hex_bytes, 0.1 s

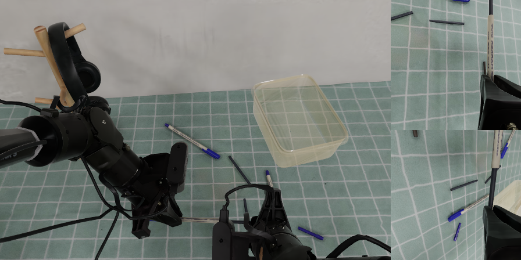R 92 533 196, -1 81 59, 4 -59 81, 4. L -56 538 213, 48 85 -22, -7 -21 -97, 8. Camera 641, -3 80 60, 100 4 0

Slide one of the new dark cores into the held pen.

84D8047FC80B7DE802FFF800800800800800800FFF
